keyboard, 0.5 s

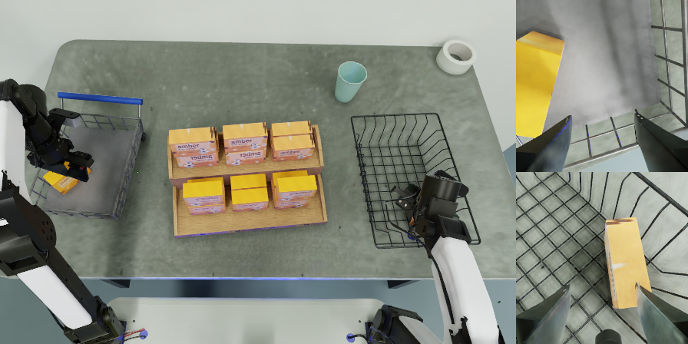R 416 777 288, 38 80 47, 76 2 -65, 50. L -399 742 339, 10 99 -14, 94 -14 -31, 51. Camera 883, 3 90 43, 100 -3 0

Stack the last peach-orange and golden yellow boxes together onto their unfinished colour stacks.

R> d22 f6 s2 i1 q3 l2 L> a31 w12 i4 e10 j2
